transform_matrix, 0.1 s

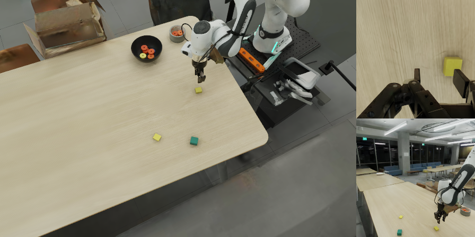R 461 8 68, -1 3 -100, 30 95 2, 46. Camera 1014 682 1303, -25 -38 -89, -85 53 0
matrix: -0.953 0.303 -0.012 0.461 0.302 0.953 0.028 0.008 0.020 0.023 -1.000 0.068; gripper: 0.046

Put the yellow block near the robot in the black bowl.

matrix: -0.945 0.326 0.000 0.478 0.326 0.945 0.003 0.042 0.001 0.002 -1.000 0.055
